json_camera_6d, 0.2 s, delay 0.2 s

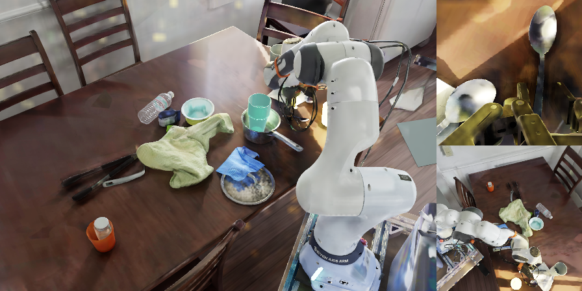R 305 -128 1575, 11 73 68, -35 67 -66, 32. Camera 1060, 1 -69 -72
{"arm": {"position": [0.305, -0.128, 1.575], "rotation": [0.929, 0.166, -0.331, -0.353, 0.667, -0.656], "gripper": 0.032}}

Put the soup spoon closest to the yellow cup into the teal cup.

{"arm": {"position": [0.307, -0.127, 1.573], "rotation": [0.929, 0.164, -0.332, -0.353, 0.668, -0.655], "gripper": 0.032}}
